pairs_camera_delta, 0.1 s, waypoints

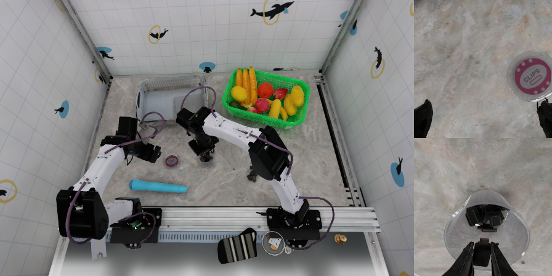R -10 55 979, 4 47 88, 81 -53 25, 15. L -239 50 987, 22 12 97, 91 34 -25, 92. Camera 971, -5 -48 -87

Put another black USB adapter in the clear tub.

R: position x=+4 y=+24 z=+27 rotation rx=-1.2 ry=+5.2 rz=+6.0 grip=-15 | L: position x=+0 y=+0 z=+0 rotation rx=+0.3 ry=+0.8 rz=+0.3 grip=+1
